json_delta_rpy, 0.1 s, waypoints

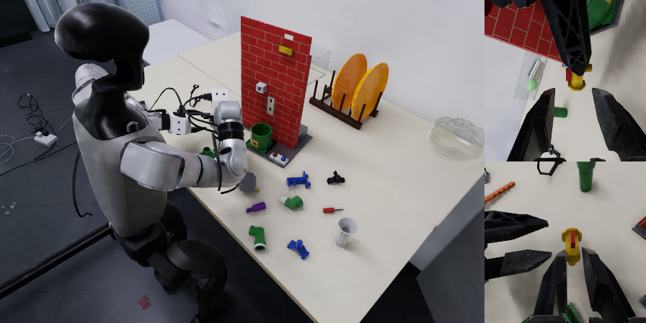R 298 107 70, 24 69 -69, 87 -47 -17, 13. L 274 132 74, 93 -26 -26, -34 -35 -87, 36. Camera -118 -534 683, 44 54 -72, 77 -64 0

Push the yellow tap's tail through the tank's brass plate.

{"right": {"position": {"x": -0.6, "y": 0.9, "z": 0.3}, "rotation": {"roll": 0.0, "pitch": 0.1, "yaw": -0.2}, "grip": 0.00}, "left": {"position": {"x": 12.0, "y": -2.1, "z": -5.7}, "rotation": {"roll": 0.3, "pitch": 0.8, "yaw": 0.7}}}
